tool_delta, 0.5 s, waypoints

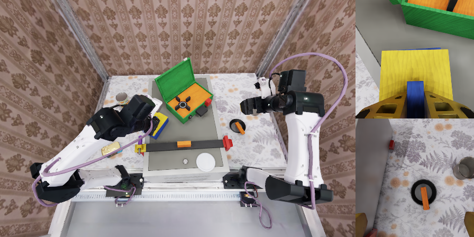R 315 543 377, -12 82 56, 98 0 21, 93. L -119 557 314, 27 80 53, 86 5 -51, 14. Camera 845, -3 87 50, 100 3 0

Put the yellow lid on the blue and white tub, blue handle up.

R500500500500501500500 L500495504504500499486
